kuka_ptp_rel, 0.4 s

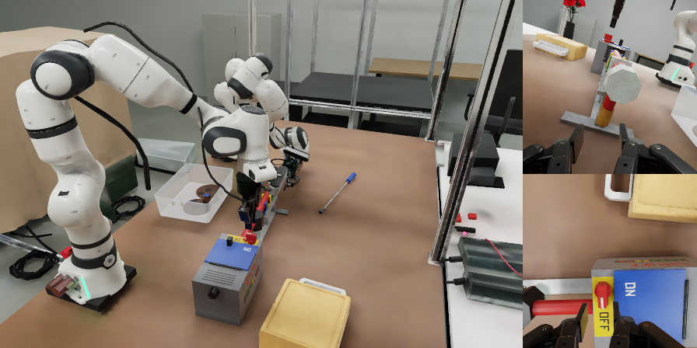R joints 30 -7 -1 -138 0 130 26, 400 -303 216, 0 0 -100, 6 -100 0, 34. L joints -69 52 47 -146 -126 67 147, 338 198 68, 1 -99 -17, -95 -6 31, 44. Camera 767 -1175 890, -31 83 -47, 94 35 0

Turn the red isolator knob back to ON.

R: PTP_REL {A1 -0.01, A2 3.40, A3 -0.09, A4 -1.15, A5 0.05, A6 4.51, A7 -0.14}
L: GRIP(43.8)
